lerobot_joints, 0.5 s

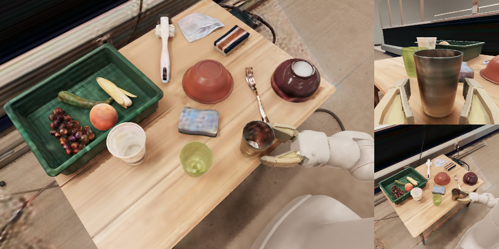R joints -72 92 66 116 -86 -24 -194, 336 -28 50, 75 66 6, 66 -75 0, 99. Camera 297 271 618, 33 -31 -89, -69 -72 -1
{"j1.pos": -72.1, "j2.pos": 92.3, "j3.pos": 65.9, "j4.pos": 115.7, "j5.pos": -85.8, "j6.pos": -23.7, "j7.pos": -194.4, "grip.pos": 62}

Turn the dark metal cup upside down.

{"j1.pos": -72.7, "j2.pos": 93.8, "j3.pos": 67.6, "j4.pos": 115.5, "j5.pos": -84.9, "j6.pos": -21.2, "j7.pos": -195.9, "grip.pos": 36}
